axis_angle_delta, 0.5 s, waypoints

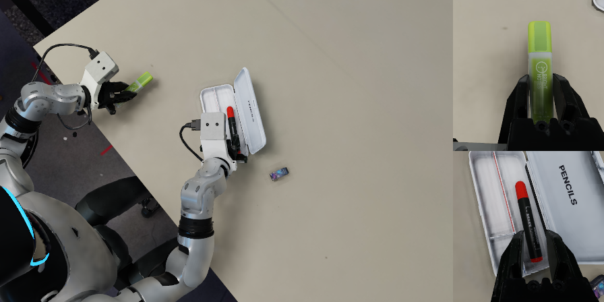R 401 11 64, 60 45 -66, 73 -64 23, 24. L 280 266 51, 74 -4 -68, 4 -100 9, 25. Camera 258 -165 857, 14 19 -97, 79 -62 -1

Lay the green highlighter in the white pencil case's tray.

right position: -0.3 -9.0 0.7; rotation: 0.26 -0.09 -0.96 33.5; gripper: 2.3
left position: 10.6 -8.6 1.3; rotation: -0.15 -0.03 0.99 35.0; gripper: 0.0
